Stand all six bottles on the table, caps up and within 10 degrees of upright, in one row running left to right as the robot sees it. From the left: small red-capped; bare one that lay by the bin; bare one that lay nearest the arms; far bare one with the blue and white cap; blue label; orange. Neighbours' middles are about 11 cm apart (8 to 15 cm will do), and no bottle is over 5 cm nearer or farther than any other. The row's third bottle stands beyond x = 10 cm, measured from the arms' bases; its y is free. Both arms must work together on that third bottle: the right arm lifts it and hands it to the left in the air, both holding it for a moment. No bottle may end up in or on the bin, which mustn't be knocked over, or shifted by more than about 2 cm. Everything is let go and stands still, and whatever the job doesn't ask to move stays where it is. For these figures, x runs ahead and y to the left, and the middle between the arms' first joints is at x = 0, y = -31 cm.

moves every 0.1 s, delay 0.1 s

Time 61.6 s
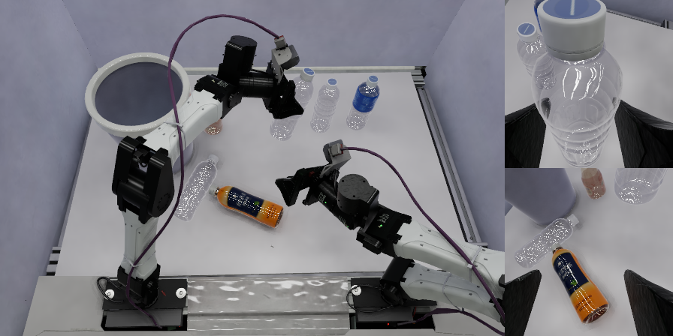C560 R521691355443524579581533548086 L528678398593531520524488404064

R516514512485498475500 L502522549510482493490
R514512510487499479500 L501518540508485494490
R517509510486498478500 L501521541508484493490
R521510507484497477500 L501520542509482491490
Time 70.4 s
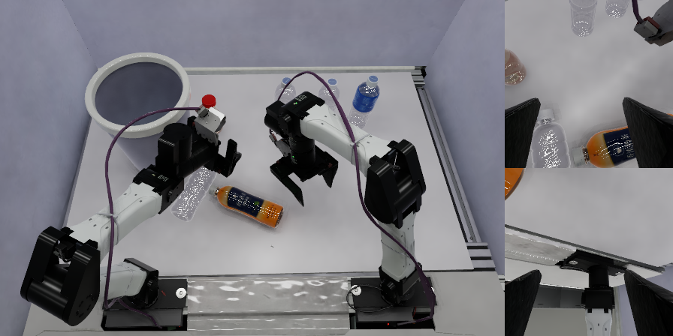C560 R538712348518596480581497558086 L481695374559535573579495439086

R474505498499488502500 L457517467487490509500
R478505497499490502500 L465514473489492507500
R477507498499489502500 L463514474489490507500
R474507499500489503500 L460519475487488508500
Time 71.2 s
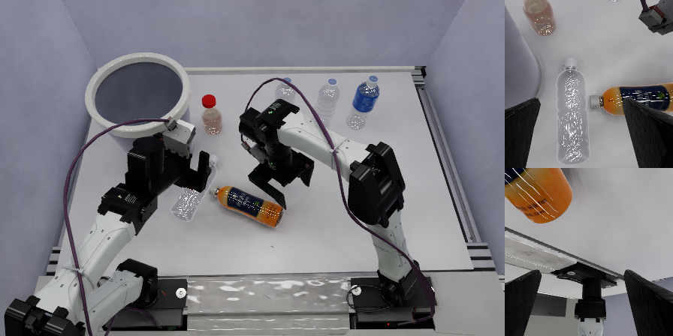C560 R525714348516598486569499573086 L463694361542547578589496454086

R468507502503487505500 L453518477487483506500
R464508501504485505500 L449514477488480506500
R464509501504485505500 L449512477488480506500
R469508500504487504500 L456511479488482505500
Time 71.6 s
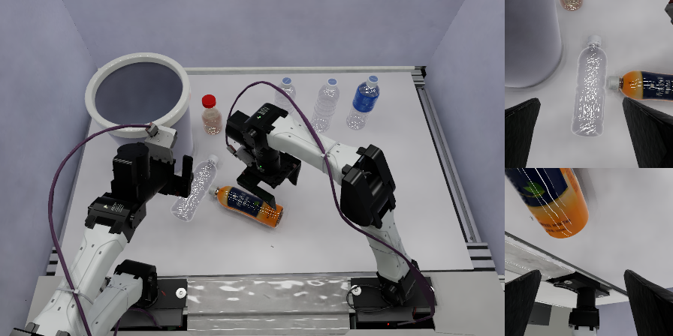C560 R517715349512599491560500580086 L450696356527554580595497469086

R472507500504488504500 L458509481489482504500
R475506501504490503500 L463504483491483503500
R477506501504491503500 L467501486493484503500
R480506501504492502500 L473499488494486502500
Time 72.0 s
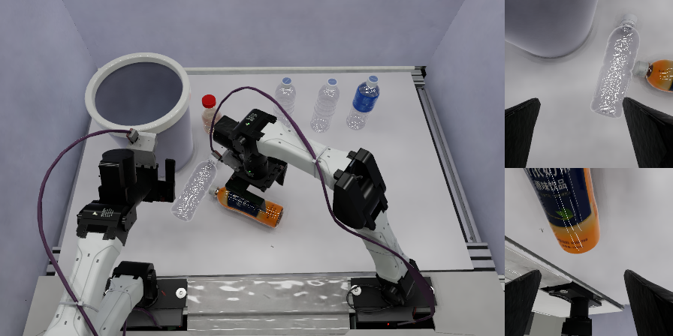C560 R509717349508600495551500586086 L439698351512561579599499486086

R484506501503493501500 L478499490494488502500
R486505501503494501500 L481499491495489501500
R488504502503495501500 L483498492495490500500
R489504501503496500500 L484499493496490500500
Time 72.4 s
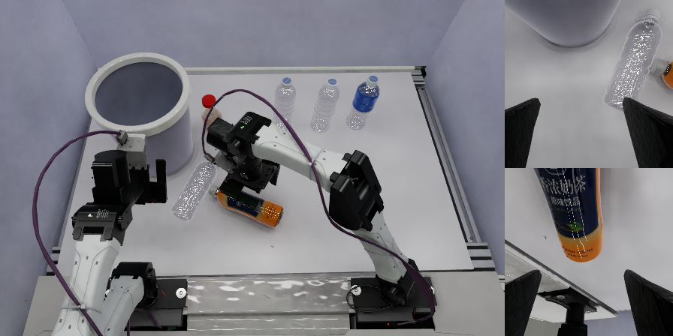C560 R506717349505600497547500588086 L433698349503564577600501496086

R489504500503496500500 L485498493496491499500
R490504500502497500500 L488497494497492499500
R490504500502497500500 L489497494497492499500
R490504500502497500500 L490497495497492499500
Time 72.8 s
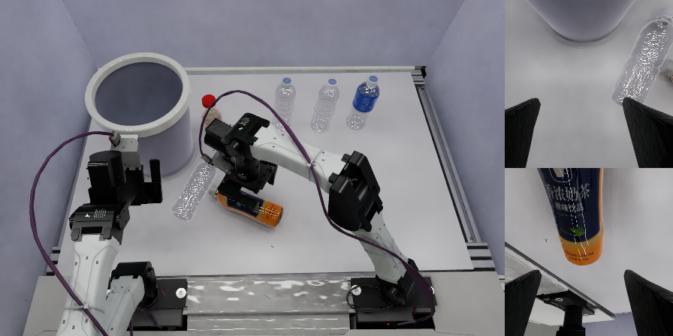C560 R504717349504600498545500589086 L430699348498565576600501502086

R491504500502497499500 L491497495498493499500
R493504500502497499500 L492497496498494499500
R494504500502497499500 L494497497498496499500
R495504499 L496497497498496499500
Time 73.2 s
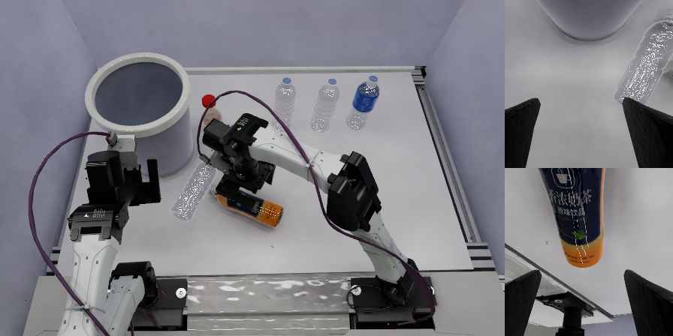C560 R503717349504600499544499590086 L429699347495566575600501505086

R495504499 L496497497498497499500
R495504499 L497496497499497499500
R495504499 L497496497499497499500
R496504499 L497496497499497499500
R495504499 L497497497498497499500
R496504499 L497497497498497499500
R496504499 L497497498499497500500
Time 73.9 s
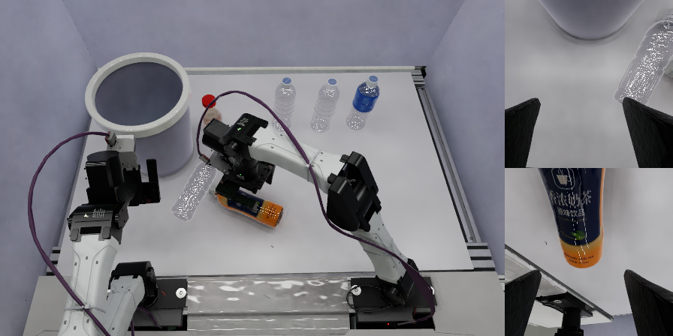C560 R503718349504600499544499590086 L428698347495566575600501506086

R496504499 L497498498
R496504499 L497498498
R496504499 L498499498
R496504499 L498499498
